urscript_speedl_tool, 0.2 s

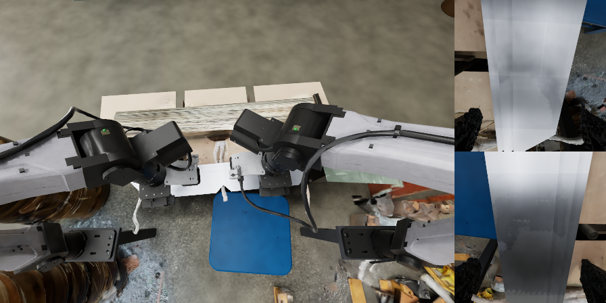R 102 482 119, -1 100 3, -7 -3 100, 88. L -159 484 98, 1 100 5, 13 5 -99, 89. Camera 1065, 0 94 35, 100 0 0

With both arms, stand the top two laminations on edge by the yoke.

speedl(in_tool([-0.005, -0.005, 0.049, 0.01, -0.02, 0.02]), a=5) # right
rq_move(16) # right
speedl(in_tool([-0.022, 0.010, 0.050, -0.06, -0.07, 0.00]), a=5) # left
rq_move(16) # left
